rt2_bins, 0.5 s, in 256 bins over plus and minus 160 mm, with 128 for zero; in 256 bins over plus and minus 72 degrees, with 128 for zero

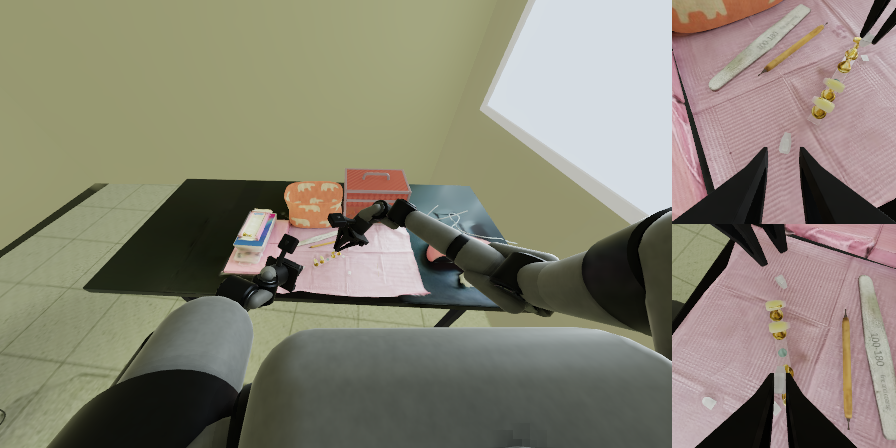R 487 55 55, -26 63 -73, 93 37 -2, 9. L 424 181 40, 66 -35 -66, -47 -88 0, 24. Base. Camera 64 59 600, 70 0 -72, 0 -100 0

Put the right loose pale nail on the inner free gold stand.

0 128 127 128 128 128 128 242 128 128 128 128 128 128 184 128 128 128
